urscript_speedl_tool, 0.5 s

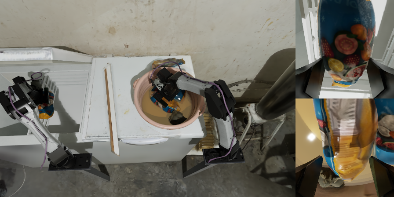R 136 961 510, -17 98 13, 64 1 77, 87. L -677 1055 542, -5 94 35, 99 0 13, 72. Camera 1338, 1 88 48, 100 -1 0

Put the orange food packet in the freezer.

speedl(in_tool([0.000, 0.001, 0.034, 0.00, -0.01, 0.00]), a=5) # right
rq_move(1) # right
speedl(in_tool([0.005, -0.041, 0.078, 0.00, -0.05, 0.00]), a=5) # left
rq_move(159) # left
